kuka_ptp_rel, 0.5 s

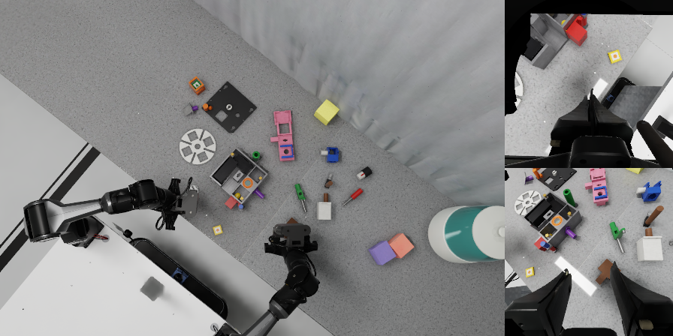R joints -6 92 -78 34 64 -50, 376 -224 124, 40 46 -79, 64 -76 -12, 54. L joints -36 88 -72 -10 59 21, 254 52 86, 20 -31 -93, -85 -53 0, 0. Camera 274 -165 1503, 13 9 -99, 61 -79 1

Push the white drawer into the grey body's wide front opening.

R: PTP_REL {A1 -2.82, A2 17.81, A3 -16.27, A4 -3.73, A5 -4.35, A6 -2.67}
R: GRIP(54.2)
